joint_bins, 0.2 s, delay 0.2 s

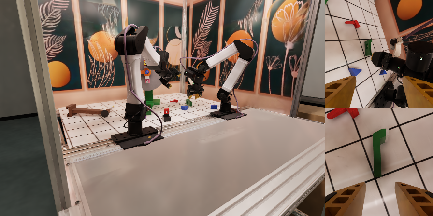R joints 27 66 34 -35 20 41, 241 -257 69, 47 -17 -87, -34 -94 0, 40. L joints -56 81 49 7 8 -57, 220 -73 201, 37 -82 -42, -30 -54 79, 65. Camera -667 608 328, 80 -54 -26, -55 -83 0

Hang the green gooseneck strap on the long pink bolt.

127 132 125 137 128 126 108 128 128 128 128 128 128 180
